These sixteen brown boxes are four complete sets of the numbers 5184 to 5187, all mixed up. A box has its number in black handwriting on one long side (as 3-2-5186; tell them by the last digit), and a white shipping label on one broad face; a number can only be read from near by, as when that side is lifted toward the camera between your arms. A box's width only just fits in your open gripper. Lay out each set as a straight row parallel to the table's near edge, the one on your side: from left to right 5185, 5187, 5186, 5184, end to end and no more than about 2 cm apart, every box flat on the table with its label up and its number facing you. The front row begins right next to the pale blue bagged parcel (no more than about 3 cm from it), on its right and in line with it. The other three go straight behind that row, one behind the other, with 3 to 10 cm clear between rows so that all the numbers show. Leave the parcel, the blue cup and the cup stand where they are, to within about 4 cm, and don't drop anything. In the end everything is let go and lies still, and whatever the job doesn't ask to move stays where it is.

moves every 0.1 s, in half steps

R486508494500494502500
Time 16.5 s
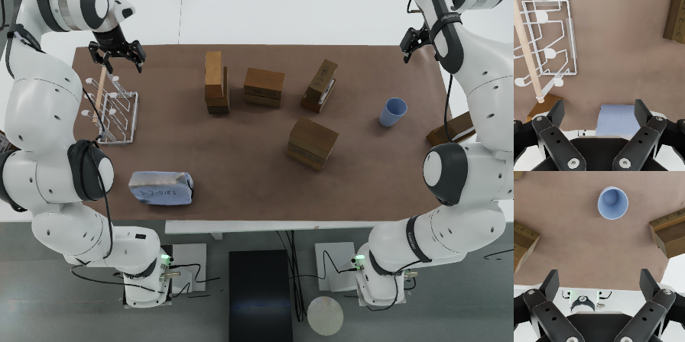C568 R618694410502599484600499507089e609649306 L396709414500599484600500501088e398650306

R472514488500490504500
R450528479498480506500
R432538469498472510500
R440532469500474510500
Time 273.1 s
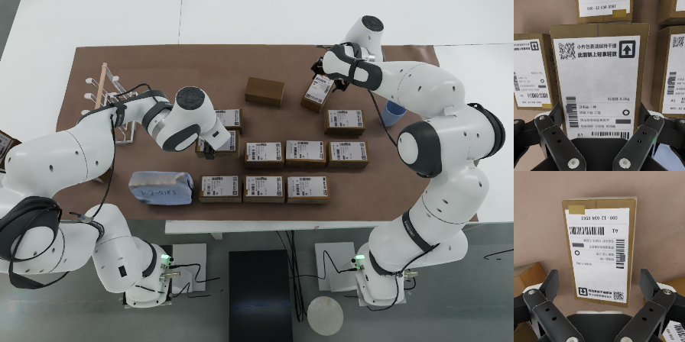C568 R562765443476597511583526450089e602659328 L460757377501599512497512401085e382648287

R506522508506494496500 L506518500488498502490
R506520508506496496500 L504516498488500500490
R506520508506496496500 L502516498488500500490
R506518508506496496500 L502512496490500500490
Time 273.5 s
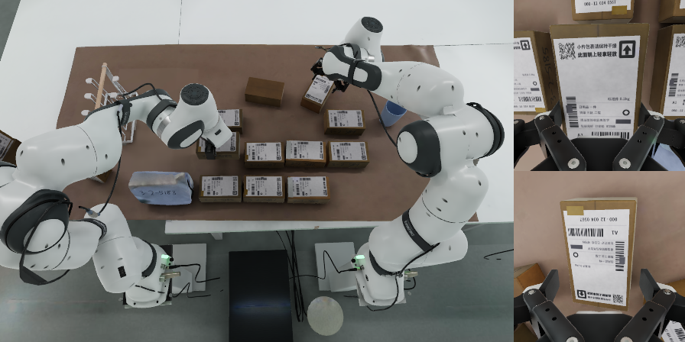C568 R562766444476597510583526450089e602659329 L460761377499600507497507400085e385648290

R506516506506496496500 L504510496490498500490
R506514506506496496500 L506512496492498500490
R506514506506496496500 L506510496494500498490
R506512506506496496500 L504506498
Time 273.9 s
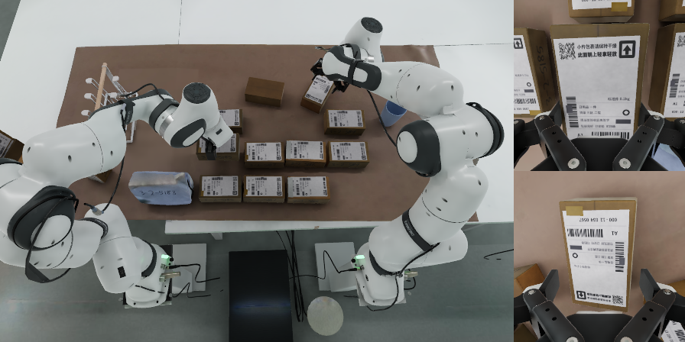C568 R562767444476597511583526451089e602659329 L460763377498600505498504400085e388647292

R506512506506496496500 L506500498
R504512504506496496500 L506496498
R504510500 L508494498
R502506496 L508496498
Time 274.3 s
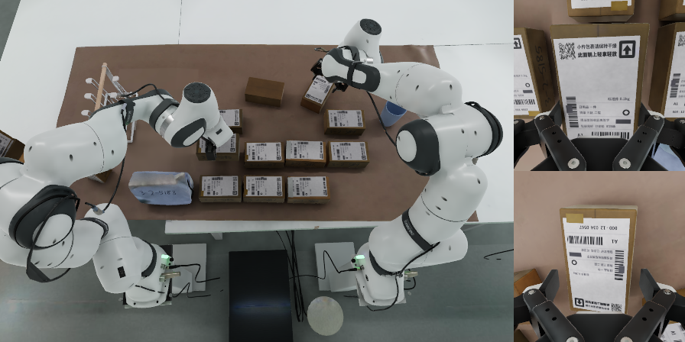C568 R562768445478597513584526452089e602660330 L460763377498600504498504400085e388647292

R500502492 L506496498
R498498494 L504496498
R498496494 L502496498
R500494496
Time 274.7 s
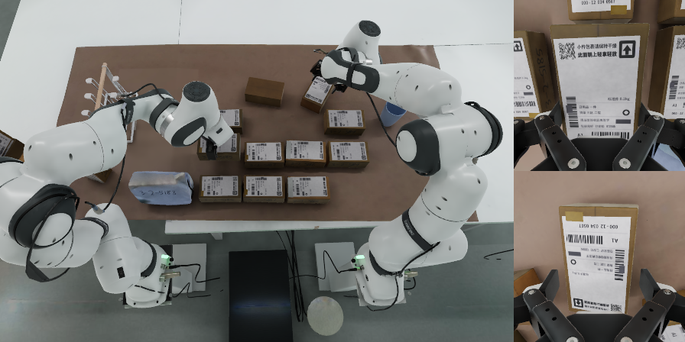C568 R562769445478597513584526453089e602660330 L460763377499600503498503400085e388648292

R502494496
R504496496
R502496496
R502496496
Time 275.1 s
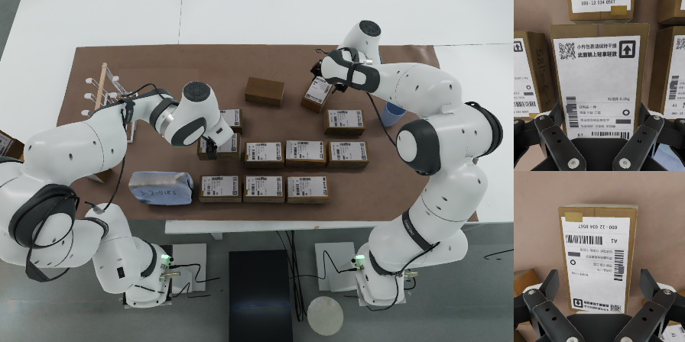C568 R562769445478597513584526453089e603660330 L461763377499600503498503400085e388648292

R500496496
R500496496
R500496496
hold
hold
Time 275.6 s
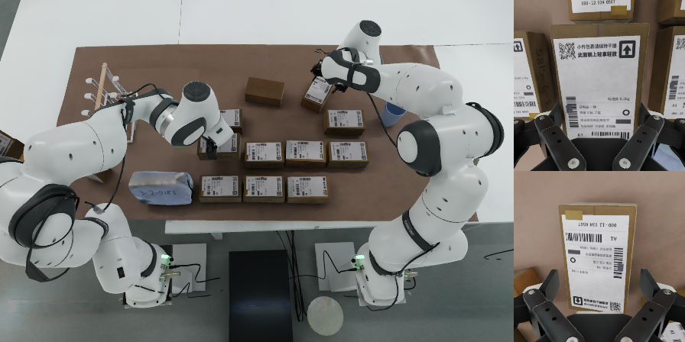C568 R562768444478597513584526453089e603659329 L461763377499600503498503400085e388648292

hold
hold
hold
hold
hold
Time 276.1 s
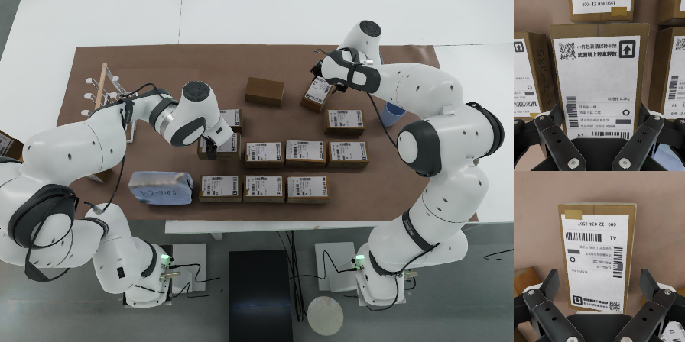C568 R562768444478597513584526453089e603659329 L461762377500600503498503400085e387648292

L498502496
L498502496
L498502498
R498498500 L500502500
R496496500 L502502502
R496508500 L504514502
R496520500 L504526502
R496530500 L502542502
R496538504 L504554504
R494538508 L504562510
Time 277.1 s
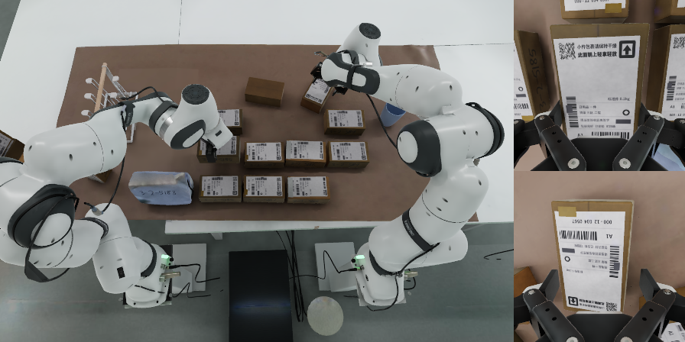C568 R563770443478597513584525453089e602659329 L460765375500600502497502400085e388648293

R490536512 L506568514
R482528518 L506568516
R474522524 L506566518
R470516526500500500500 L506558518
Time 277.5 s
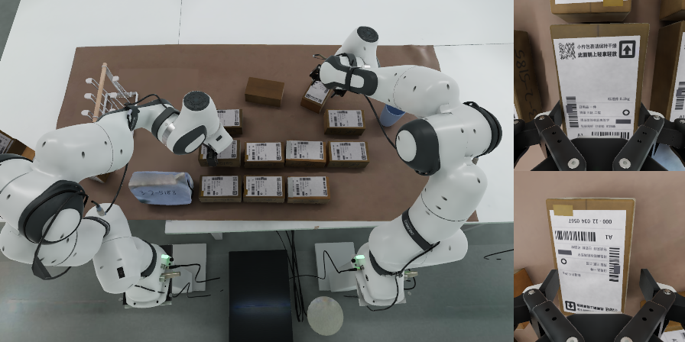C568 R561773443478597512585525453089e602660330 L460772374501600502498502400085e391647294

R468514530498500498500 L506550518
R470514534498502496500 L506542518
R474516532496502494500 L506538518
R478522528494502494500 L506534518
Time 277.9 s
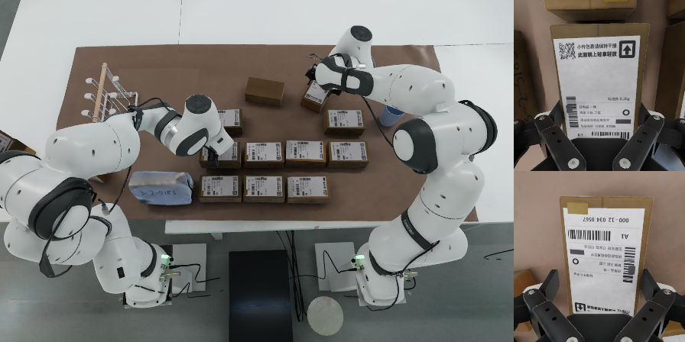C568 R558773444480597513585524454089e601661332 L460776375500600502498502400085e394647296

R484526526494502494500 L506532516
R488524524494502496500 L504528516
R490526522494502496500 L504524516
R492528522494502494500 L504522516
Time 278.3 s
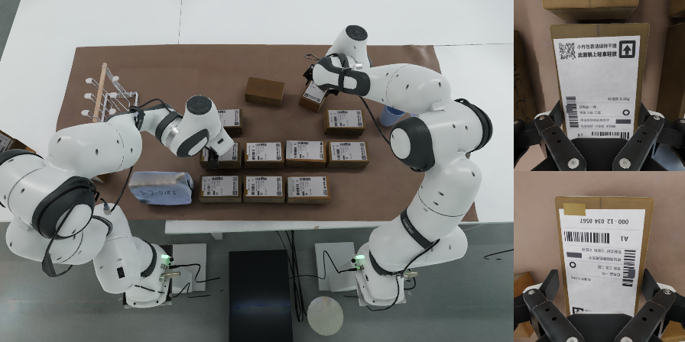C568 R557775445481598512586522454089e600663334 L460777375500600502498502400085e395648296

R492524520494504494500 L504520516
R492522520492504490500 L504520516
R492522520490502486500 L504520514
R494520520488502482500 L504514510
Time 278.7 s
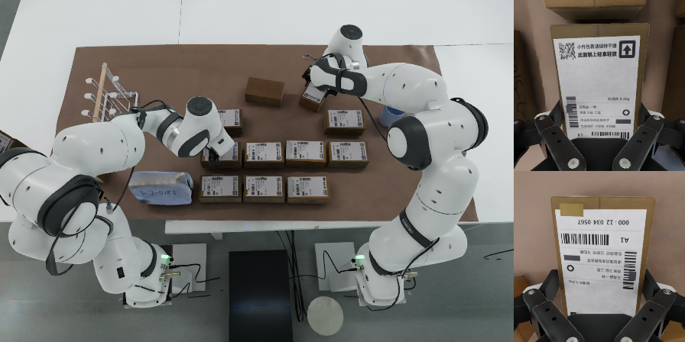C568 R557777445486599509587517453089e599664335 L461779376500600503498503400085e397648297

R494518520486502478500 L502508506
R496518520484502476500 L502502506
R498516520484504476500 L500502506
R498516522488504482500 L500502504
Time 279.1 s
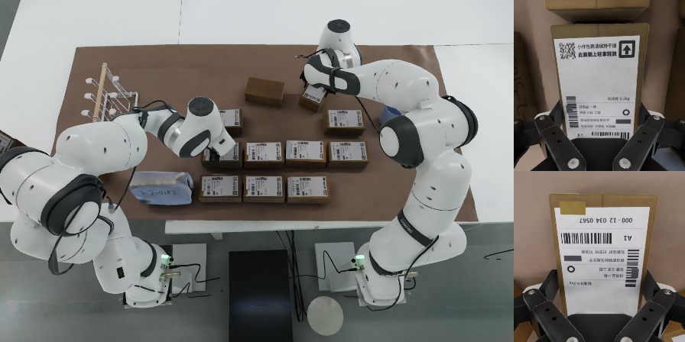C568 R557777445496600502588504452089e596667338 L461780376500600503498503400085e398648298

R498516524494504488500
R498516522496502492500
R498514518498502494500
R498512516
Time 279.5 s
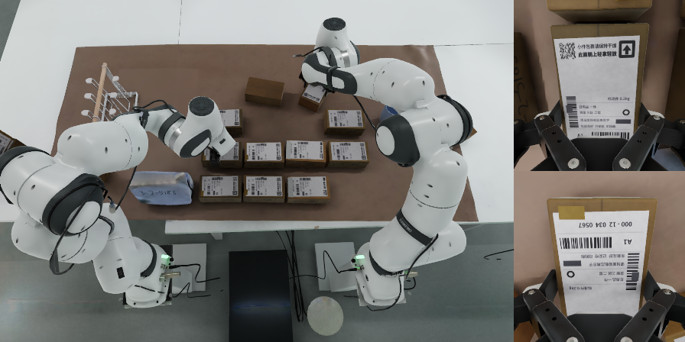C568 R557778446499600501588502452089e595669340 L461780377500600503498503400085e399648298

R498510514
R496510514
R496506512
R496504510
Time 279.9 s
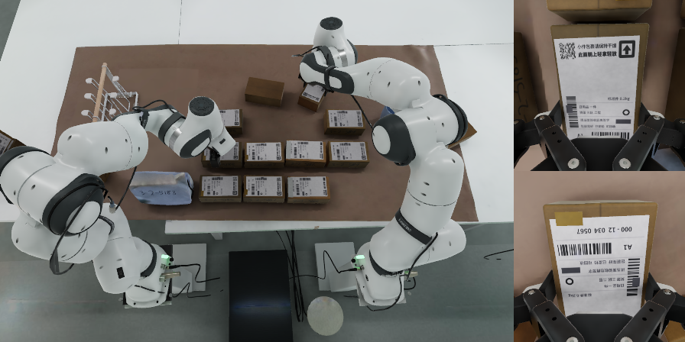C568 R557780447501600500587499451089e594671341 L461780377500600503498503400085e399648298

R498500506
hold
R502496498
R502496496
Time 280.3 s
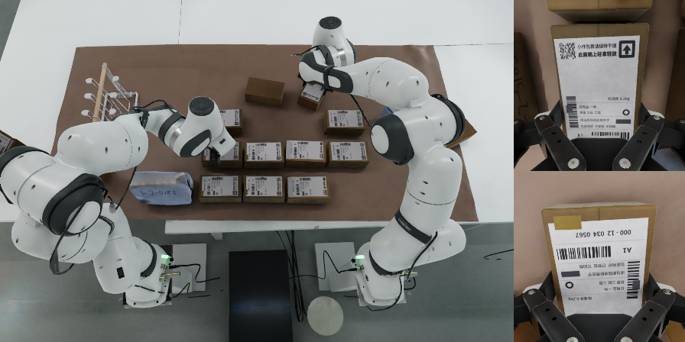C568 R556780448501600500587499451089e593671342 L461780377500600503498503400085e399648298

R502496496
R502496496
R502496496
R502496496
R502496496
R502496496
R502496496
R502496496
R502496496
R502498494
R502498494
R502500494
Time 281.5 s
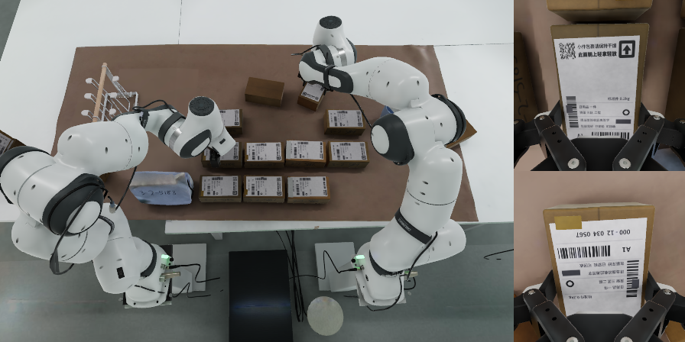C568 R556779448501600501587500451089e593671342 L461780377500600503498503400085e399648298

R502502494
R502502494
R502502496
hold
hold
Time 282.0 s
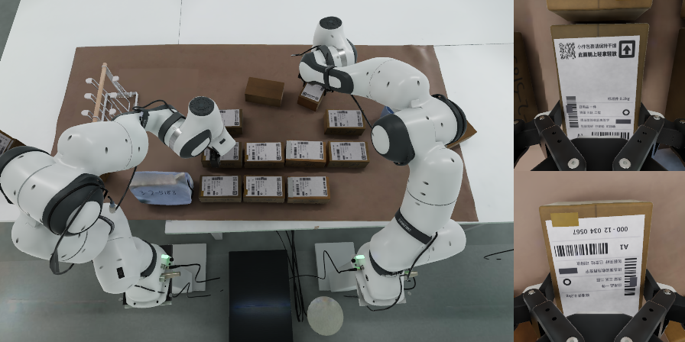C568 R557779447501600500587499451089e593671341 L461780377500600503498503400085e399648298

hold
hold
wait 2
R498500500500500502460 L498500500500500500514
R498500500500500502460 L498498498
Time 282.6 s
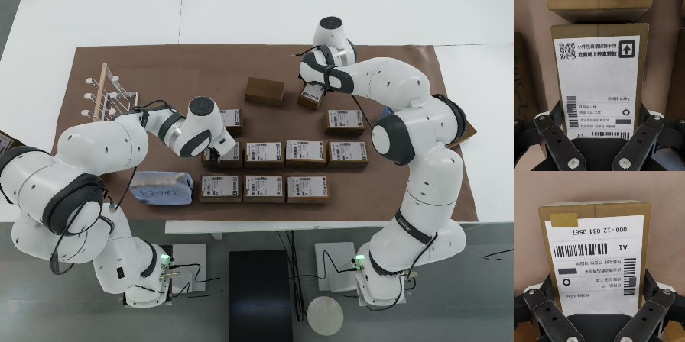C568 R557779447501600500587499451087e593671341 L461780377500600503498503400086e399648298

R498492500500500502460 L498490496
R498482500500500502460 L498482496
R494466498500496502460 L502456494
R492452496500492502460 L504434492
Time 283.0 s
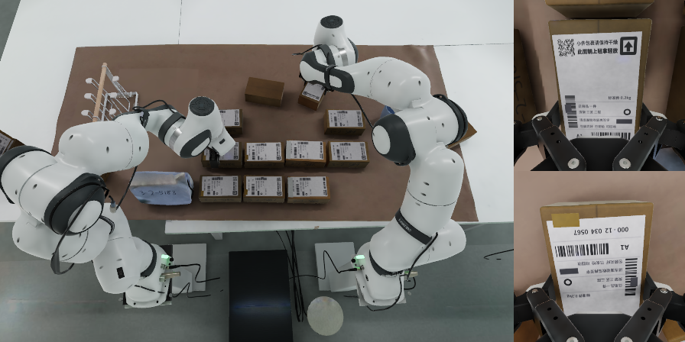C568 R557778448501600501587500451085e594670341 L460780377499600503498503400088e399648298

R484438490498484502490 L504398494
R478430486498474502490 L504366492
R470428480498462502490 L502350492
R464430478498454502490 L496346492
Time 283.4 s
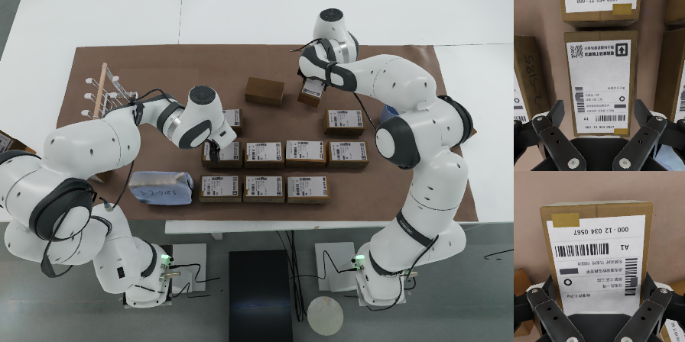C568 R554769445501600501592500461085e594667337 L462768377499600501497501400088e394647295

R460434476498446502490 L492364492506498498500
R458438475498442500490 L490384494506498500500
R460440474498440500490 L490418494506496500500
R460440474498440500490 L490444494506496502500
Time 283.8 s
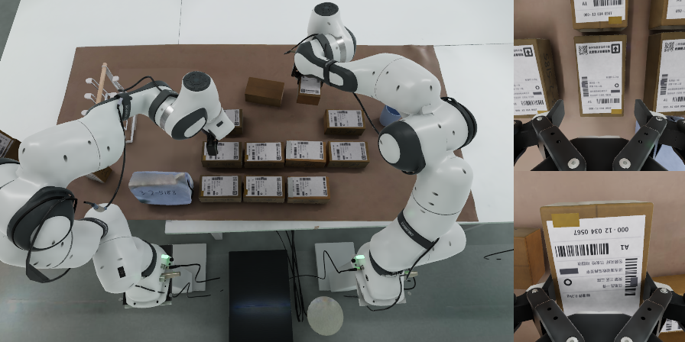C568 R548760441500600500599500487085e594664334 L462756377500600501496501400088e387647291

R462440476500440500490 L490462494506496502500
R462438478500440500490 L490466494506496502500
R462442476500440500490 L490468494506496502500
R460444476500440500490 L490468494506496502500
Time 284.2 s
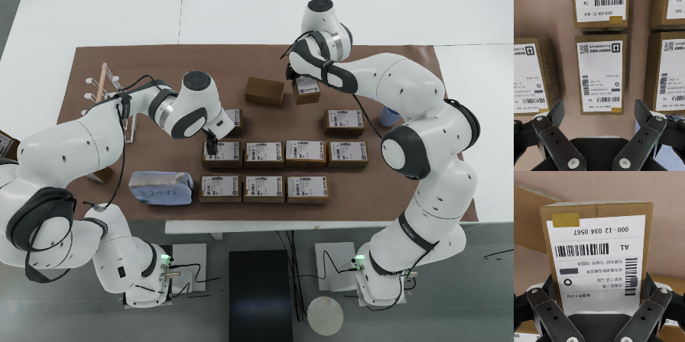C568 R541752436500600501599500516085e593661330 L462755377499600501497501400088e387647291

R456454475500440500490 L492468494
R454460473500440500490 L492474494
R450472471500440500490 L494484494
R448482467498440498490 L496496496
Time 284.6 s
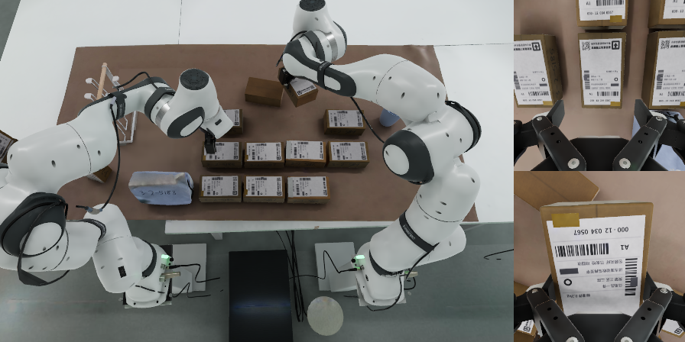C568 R534747431499600501590501544085e593660327 L461750377499600504498504400088e384648289

R446490465500440498490 L498506496
R444494463500440498490 L500512496
R444502461500440500490 L502512498
R444506461500438500490 L502508500
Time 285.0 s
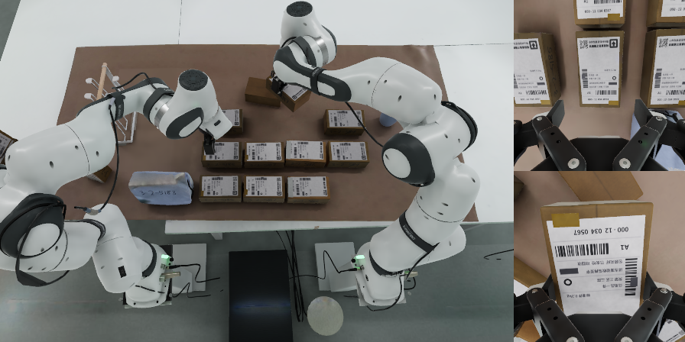C568 R525747425499600500574501568085e591659327 L460751376499600503498503400088e383648289

R448514463500438500490 L504504502
R448520467502440500490 L506502504
R446526469504440500490 L506502506
R444532473504440502490 L504502506
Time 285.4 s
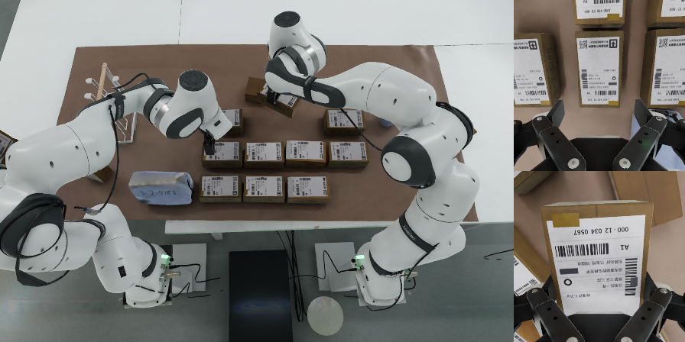C568 R518750418500600499551501586085e590659326 L461751376499600503498503400088e383648289

R444536473504440502490 L504502504
R444538477502440502490 L502502502
R458530489502456502490
R458530495502462504490
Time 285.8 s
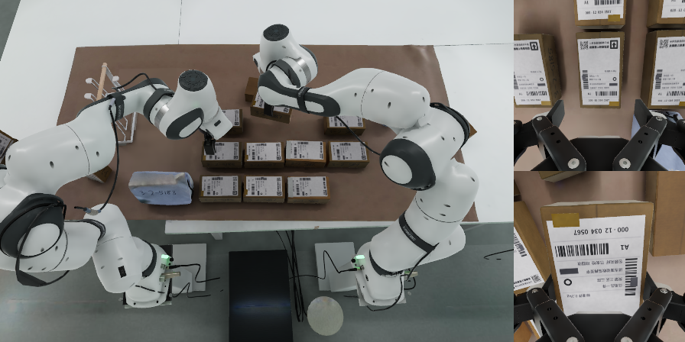C568 R512754412501600499528500596085e589659325 L461751376500600503498503400088e383648289

R460530498502466504490
R460532500502466504490
R466526504502474504490
R468524506500478504490
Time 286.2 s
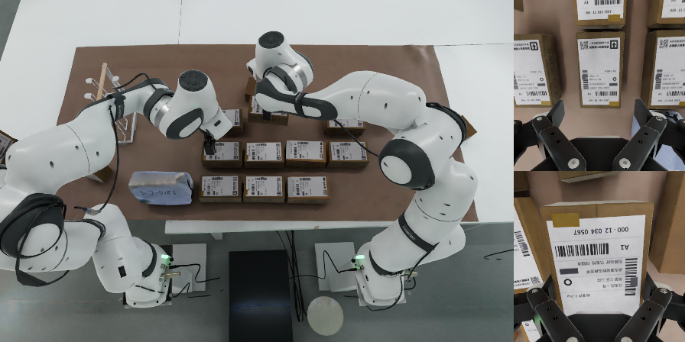C568 R509758410501600500515500599085e588660326 L461751376500600503498503400088e384648289

R470522508500482504490
R470522508500482504490
R470524508502482504490
R472520510502486504490
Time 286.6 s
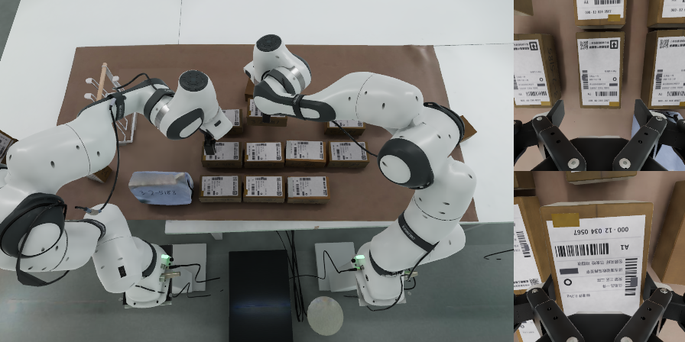C568 R507760409501600500508500600085e587660326 L461751376499600503498503400088e384648289

R474522510502488504490
R476522512500488504490
R478520512500490504490
R480518514500492504490
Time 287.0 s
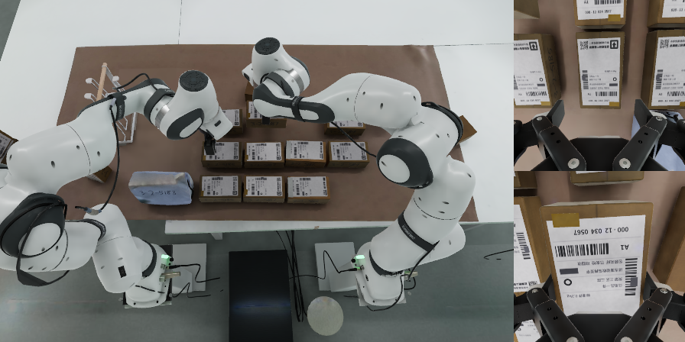C568 R506761408501600500505500600085e587661327 L461751376499600503498503400088e384648289

R480514514500494504490
R480510514502494504490
R480508514502494504490
R482508514500496504490
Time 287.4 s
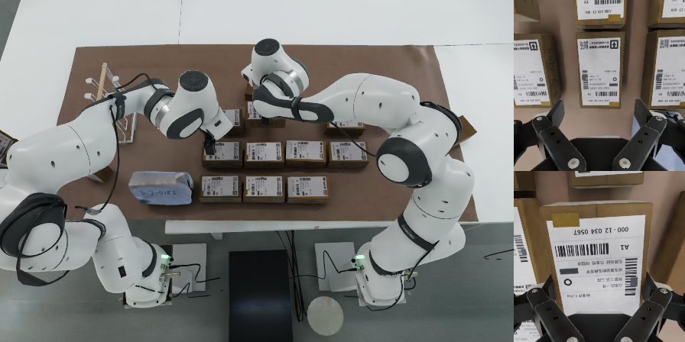C568 R505762409500600500504500600085e587661327 L461751376499600503498503400088e384648289

R488506510
R490502510
R494498508
R496496506
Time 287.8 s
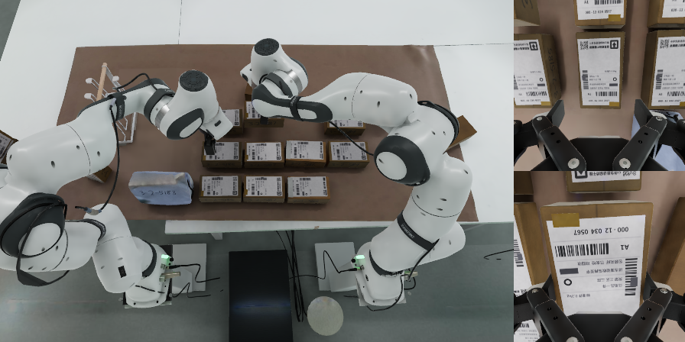C568 R504763410499600500503500600085e586662329 L461751376499600503498503400088e384648289

R498496502
hold
R502498496
R504498496
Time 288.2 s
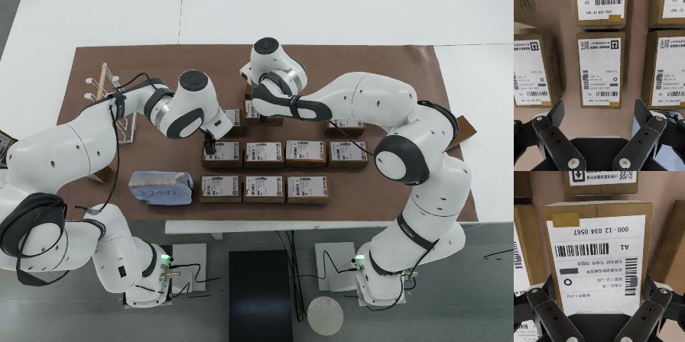C568 R504763411498600500503500600085e586662329 L461751376499600504498504400088e384648289

R504500496
R504500496
R504500496
R504498496
R502498498
hold
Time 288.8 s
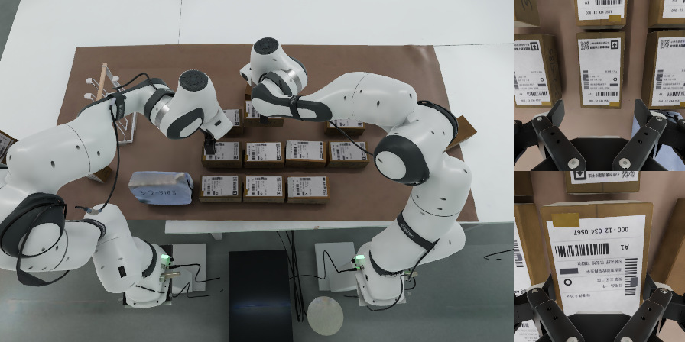C568 R504763410499600500503500600085e586662329 L461751376499600504498504400088e384648289

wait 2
R502498500502502498490 L492496500498494500500
R502498500504504498490 L484492500498490500500
R502512500504504498490 L468486502496480500500
R504524502504504498490 L454478501494470500500
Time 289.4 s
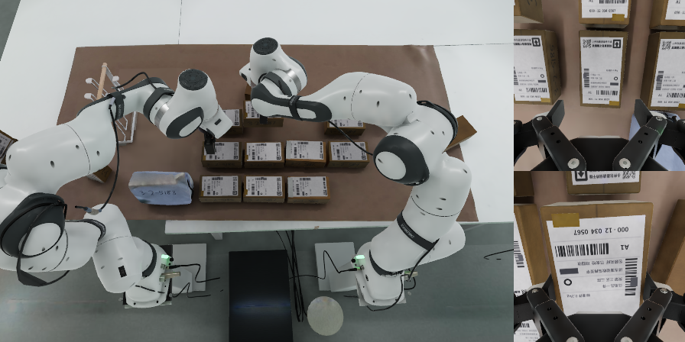C568 R504763410499600500503500600085e586663329 L460751377499600503504503400088e384648288

R504540502504504498490 L436468501494460500500
R504556502504504498490 L426460499492454500500
R502566502 L420454493492450498500
R500568504504504500490 L418450489492448498500
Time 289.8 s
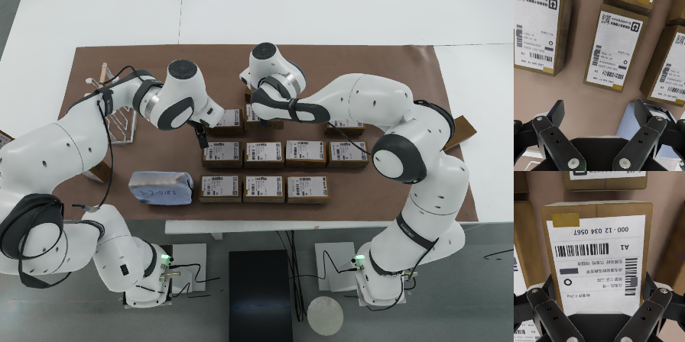C568 R504769410501600500502500600085e585664331 L450747379496600499527501404088e382648287

R500564504504504502490 L418448485494446498500
R498560504504504502490 L420448481494446498500
R498550504504506502490 L422448481494446498500
R500542504506506502490 L422450481494446500500
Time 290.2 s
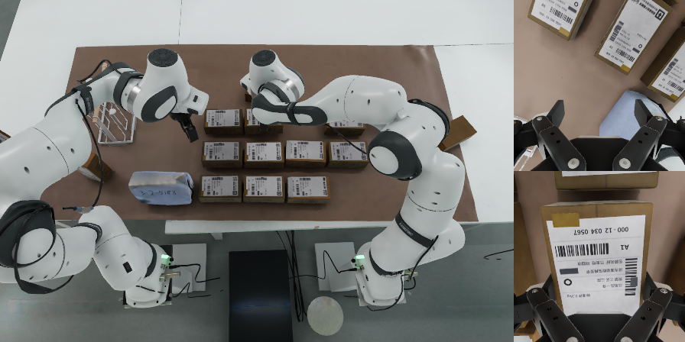C568 R504776410501600499503501600085e584666333 L438741380495600496553499415088e379648282

R500534504506504502490 L422450483494446500500
R500530504506504502490 L424452483494446500500
R500526502506504502490 L424452485494446500500
R500522502506504502490 L426452483494446500500
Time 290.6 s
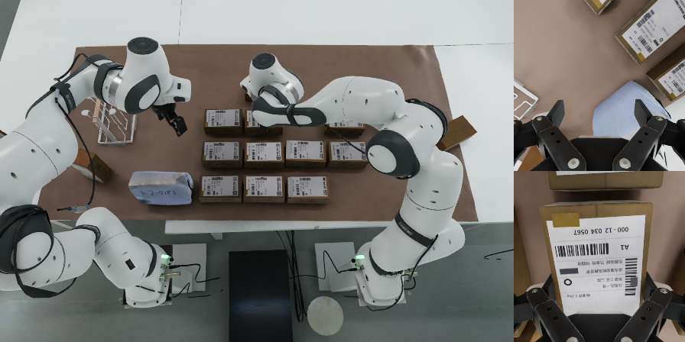C568 R504779410501600499503501600085e584667334 L426735381494599492575499434088e378649279

R500518502506504502490 L428452483494446502500
R500516502504504502490 L430452483494446502500
R500514502504504502490 L430452483494446502500
R500514502504504502490 L430454483494446502500
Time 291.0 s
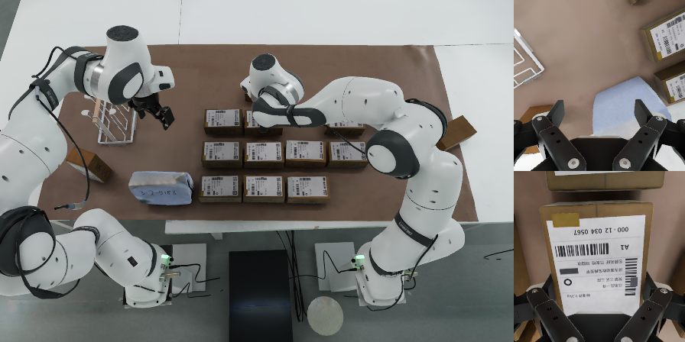C568 R504779410501600500503500600085e584667334 L414729381493599488590502457088e379649276

R502512502 L430454485494446504500
R502510500 L430454485494446504500
R502506500 L432456487494446506500
R502504498 L430458489494446506500
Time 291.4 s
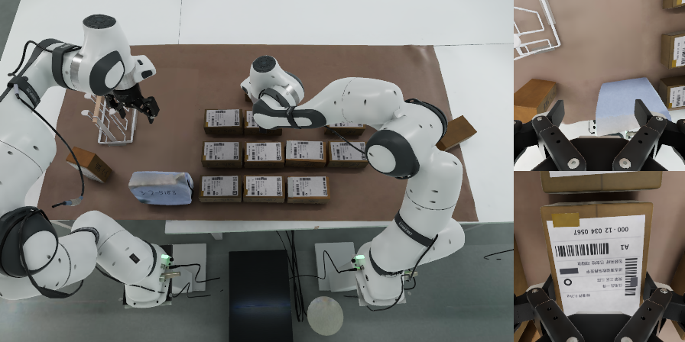C568 R504780411500600501505499600085e584667334 L403723380493598484599505484088e380649275

R504504498 L430466493494446508500
R504504498 L426472495492446508500
R504504498 L424480499492448510500
R504504498 L420488501492448512500
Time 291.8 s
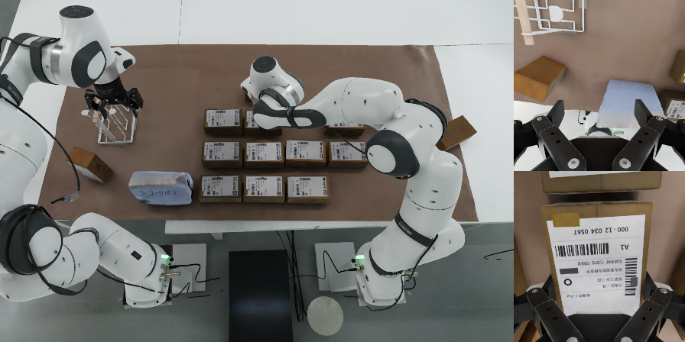C568 R504780411500600501505499600085e584667334 L392719380493598481599510512088e382648274

R504504498 L418494501492448512500
R504504498 L414498501492446514500
R504504498 L412498501492448516500
R504504498 L410498501492448516500
